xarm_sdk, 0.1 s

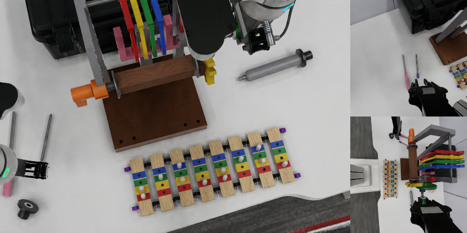R 404 -110 251, 25 -3 -97, 97 0 25, 20. L 348 251 59, 17 -7 -98, -36 -93 0, 28. Camera 110 69 822, 32 -9 -94, -27 -96 0
right.set_servo_cartesian([404.1, -109.6, 250.8, 165.4, 1.8, 89.7])
right.set_gripper_position(278)
left.set_servo_cartesian([347.8, 251.1, 59.2, 179.7, -10.3, -21.2])
left.set_gripper_position(390)

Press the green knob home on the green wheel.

right.set_servo_cartesian([404.5, -108.5, 250.0, 165.4, 1.9, 89.7])
right.set_gripper_position(95)
left.set_servo_cartesian([347.8, 251.2, 59.2, 179.8, -10.3, -21.2])
left.set_gripper_position(396)
